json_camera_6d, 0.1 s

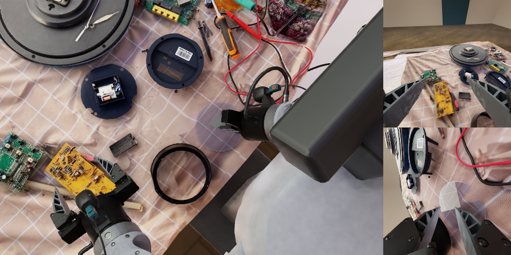R 56 -5 1131, -66 2 75, 74 20 65, 29. L -189 85 928, -52 -54 66, 77 -63 9, 83. Camera 1139, 0 -15 -99
{"right": {"position": [0.056, -0.005, 1.131], "rotation": [0.137, -0.979, 0.150, 0.737, 0.202, 0.645], "gripper": 0.029}, "left": {"position": [-0.189, 0.085, 0.928], "rotation": [-0.360, -0.558, -0.748, 0.774, -0.626, 0.094], "gripper": 0.083}}

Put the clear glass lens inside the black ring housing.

{"right": {"position": [0.076, 0.007, 1.130], "rotation": [0.133, -0.979, 0.153, 0.742, 0.201, 0.640], "gripper": 0.030}, "left": {"position": [-0.189, 0.085, 0.928], "rotation": [-0.360, -0.558, -0.748, 0.774, -0.626, 0.094], "gripper": 0.083}}
